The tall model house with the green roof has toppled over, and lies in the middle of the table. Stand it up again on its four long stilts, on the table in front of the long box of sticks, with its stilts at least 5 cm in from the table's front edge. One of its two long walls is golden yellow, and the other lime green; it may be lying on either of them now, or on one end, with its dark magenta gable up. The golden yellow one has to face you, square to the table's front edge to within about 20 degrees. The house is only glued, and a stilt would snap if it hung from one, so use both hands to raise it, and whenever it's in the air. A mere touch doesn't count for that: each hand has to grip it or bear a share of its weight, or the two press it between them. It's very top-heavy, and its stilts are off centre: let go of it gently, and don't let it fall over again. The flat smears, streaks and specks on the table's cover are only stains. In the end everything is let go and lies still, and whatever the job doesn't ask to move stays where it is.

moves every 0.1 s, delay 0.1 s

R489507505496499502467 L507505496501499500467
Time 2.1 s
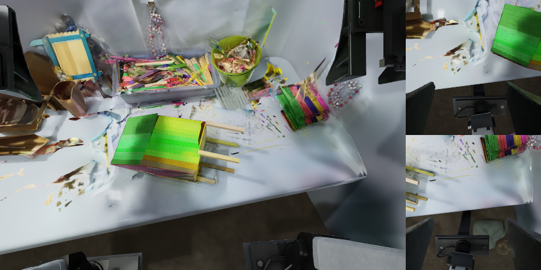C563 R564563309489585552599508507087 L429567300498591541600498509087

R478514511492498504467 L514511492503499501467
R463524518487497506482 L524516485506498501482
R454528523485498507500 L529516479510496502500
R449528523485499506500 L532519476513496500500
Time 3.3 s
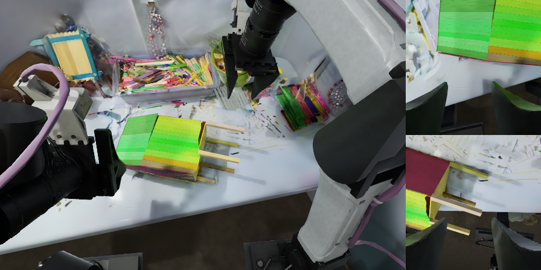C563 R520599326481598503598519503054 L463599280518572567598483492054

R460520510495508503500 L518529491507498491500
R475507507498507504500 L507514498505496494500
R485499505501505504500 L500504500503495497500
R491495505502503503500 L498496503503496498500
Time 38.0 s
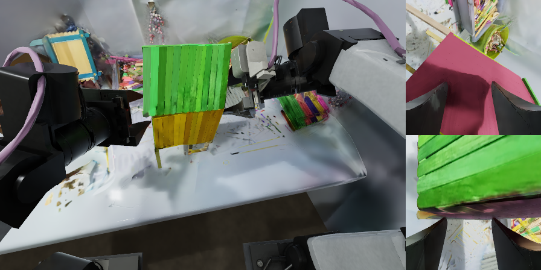C563 R509592318407536493482472594054 L471592312524563574494425565054

R477475477496489519500 L526492490500510491500
R477482477498489516500 L525501490503511488500
R477488477500490514500 L525508490505511487500
R476489476499490514500 L525508489503511487500
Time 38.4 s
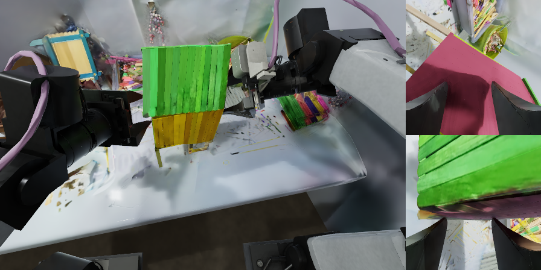C563 R509592319407536493482470593054 L471593313524559577492422562054

R477494473498490512500 L525508486501512488500
R478492472498490511500 L526507487501513487500
R478492471498490511500 L526506487502513487500
R478488472497490512500 L526501487501513488500
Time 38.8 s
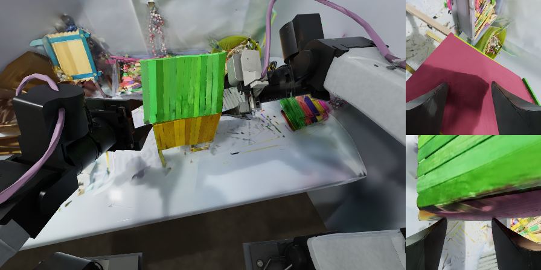C563 R509596319408539494481468593054 L471598313525556579490421560054

R478488472497490513500 L526499487500513490500
R479490472496490514500 L526501486499513490500
R479493472495490513500 L526503486499513491500
R479493471494490513500 L526503486499513491500
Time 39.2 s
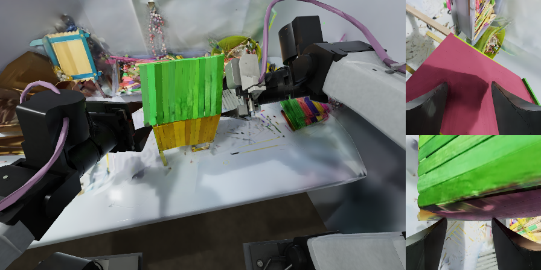C563 R509596319408539495480466592054 L471599313526555580489420559054

R479496471494490513500 L526506486498513491500
R479498471493490513500 L526509485497513491500
R479498471492490513500 L526509485496513491500
R480496471492490512500 L526508484496513491500
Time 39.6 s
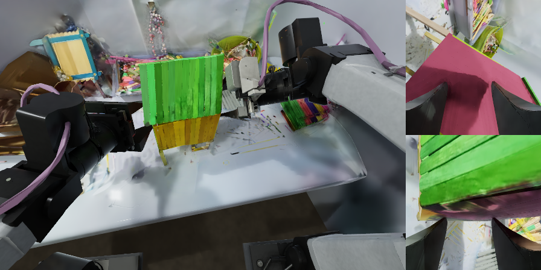C563 R509597319408539496480464591054 L471599313526553581489419557054

R480496471492490512500 L526508484496513491500
R479495471492490512500 L526508484495513491500
R479495471492490512500 L526508484495513491500
R480496471492490512500 L526507484495513492500
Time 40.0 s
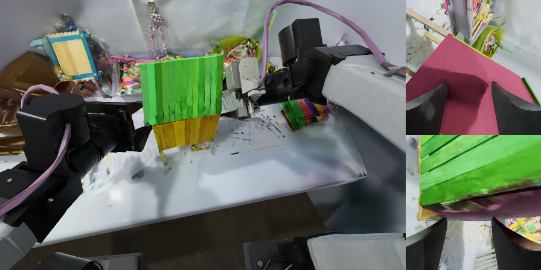C563 R509597319408539496480464591054 L471599313526553581489418557054

R480496471492490512500 L526507484495513492500
R480495471492490512500 L526507484495513491500
R484497477494492510500 L520506488496510493500
R489497484496495507500 L515504491497507495500
R492498488497496505500 L511503494498505497500
R495499492498497503500 L506502496499503498500
R497499496499498502500 L504501498499502499500
R499500499500500501500 L501500500500500500500
R500499499 L500500499
R501499499 L498500499
R504498498 L495499498
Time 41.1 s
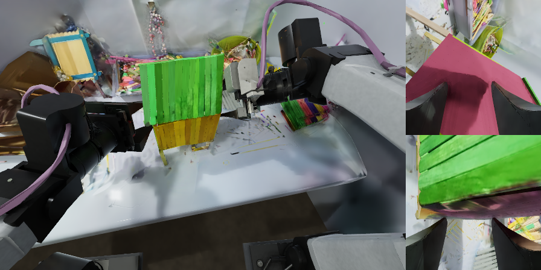C563 R509598320409541496480464591054 L471599313526553581489418557054

R508497499498499502500 L492499497
R514495502499498503500 L485497494
R520493506501499503500 L480494492
R523487517504502504500 L478493491
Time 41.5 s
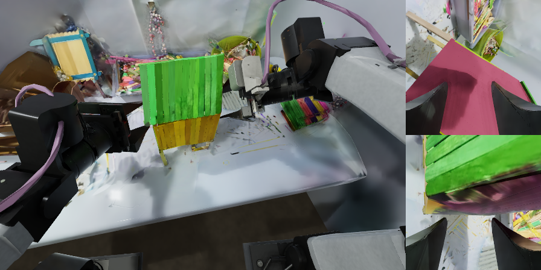C563 R513598319410543494479469593054 L466599313525554581488419557054

R523479525506504505500 L480495490501503499500
R518481522504505506500 L487497491501504499500
R517483518502505506500 L489497491501505499500
R515485514500505507500 L490499491501504499500
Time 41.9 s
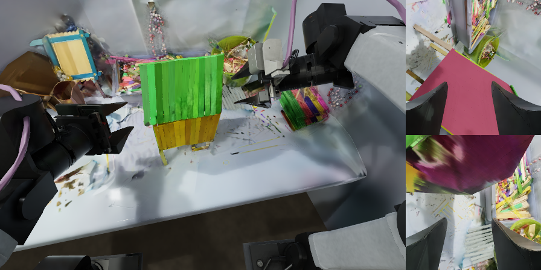C563 R521593327410543502484463592054 L459598311525554581488419557054

R515485514500505507500 L490498492501504499500
R512487511500504507500 L493498492501504499500
R506490506499502506500 L497499494501503500500
R505492504499502506500 L499498495502503500500
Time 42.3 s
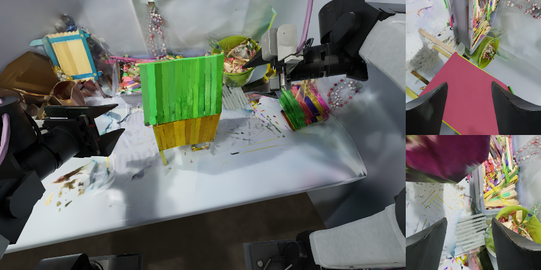C563 R526589332410543508489461592054 L455598310526554580488419558054

R505492504499502506500 L498498495
R506492504498502507500 L497499495
R506492504498502507500 L498500495
R505493503498501507500 L498500495
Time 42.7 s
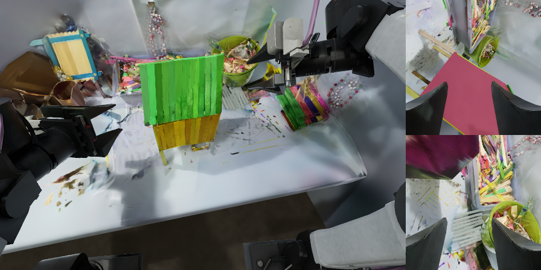C563 R528588334410543510492461592054 L454598310527552581489418557054

R505492503499501506500 L498501495
R504492504500501506500 L498501495
R502493502500501506500 L499500495
R501495500499501506500 L500501496
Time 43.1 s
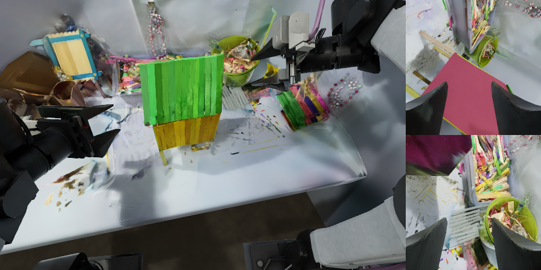C563 R530587335410543511493461592054 L453598309527553581489418557054

R499496498498500506500 L500500496
R499496498498500506500 L500500496
R499496498498500506500 L500500497
R499496499498500506500 L501501497
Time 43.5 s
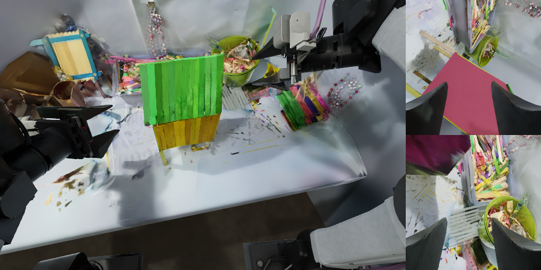C563 R530587335410542512493461592054 L453597309527552581489418556054

R499497499499500506500 L501502498
R499498499499500504500 L501503498
R499499498 L500504498
R499501498 L500504499
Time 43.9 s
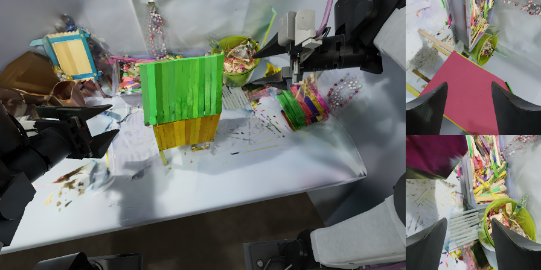C563 R530585335408538511495461592054 L453597309528552581489418556054

L500503499
R500502499
R500503499
R500503499
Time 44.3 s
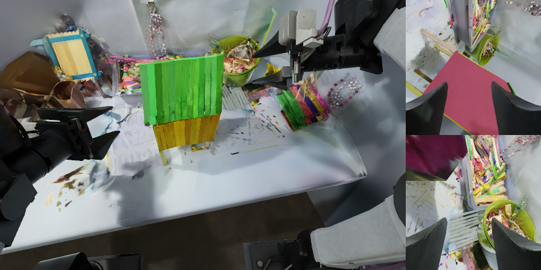C563 R530585335408538511495461592054 L453598308528552581489418557054

R500502499
R500503499
R500503499
R500502499
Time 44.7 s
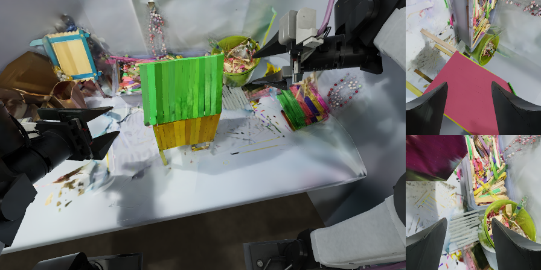C563 R530585335408538511496462592054 L453598308528552581489418557054

R500502499
hold
hold
hold
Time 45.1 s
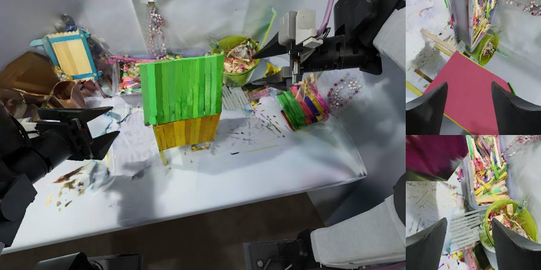C563 R530586335408538511496462592054 L453598308528552581489418557054

hold
hold
hold
hold
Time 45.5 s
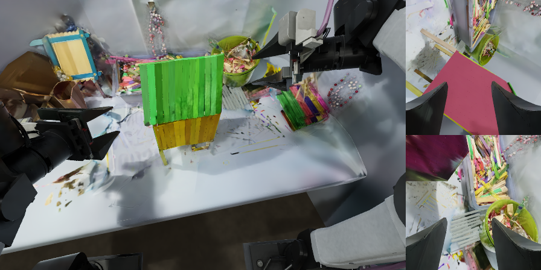C563 R530586335408538511496462592054 L453598308528552581489418557054

hold
hold
hold
hold
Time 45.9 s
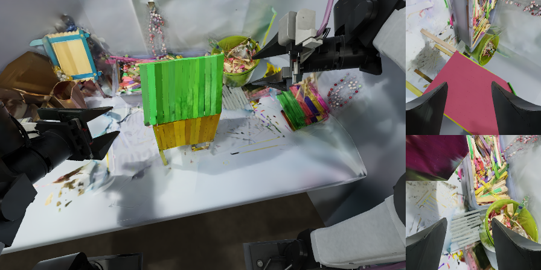C563 R530586335408538511496462592054 L453598308528552581489418557054

done
